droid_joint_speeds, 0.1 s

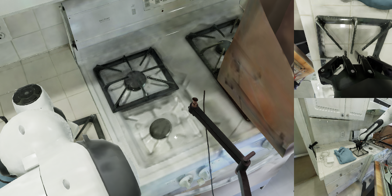R joints -20 9 -9 -139 -1 149 94, 236 432 27, 2 -2 -100, 51 86 0, 29. Camera 19 -39 1013, 46 31 -83, 56 -83 0

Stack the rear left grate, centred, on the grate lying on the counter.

[-0.05, -0.17, -0.05, 0.10, -0.02, -0.26, -0.10, 0.66]
